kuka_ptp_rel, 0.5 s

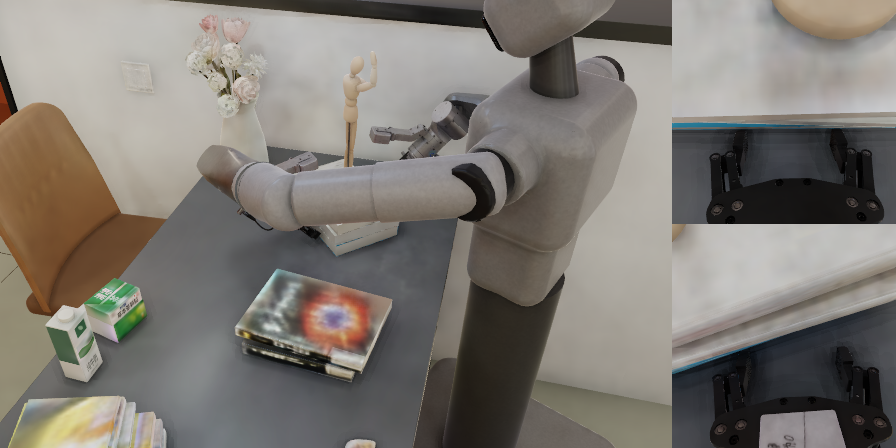R joints 6 44 -23 -110 21 44 32, 419 -138 16, 44 55 -71, 78 -63 0, 70. L joints -75 26 101 -50 -41 -12 -72, 466 67 22, -24 -62 -75, -93 37 0, 70. Camera -317 921 892, 50 -62 -60, -78 -63 0

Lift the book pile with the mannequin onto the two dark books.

R: PTP_REL {A1 -0.10, A2 -0.29, A3 0.01, A4 -0.27, A5 0.12, A6 -0.34, A7 0.09}
L: PTP_REL {A1 -1.98, A2 -1.24, A3 5.09, A4 0.69, A5 -4.60, A6 -2.46, A7 0.78}
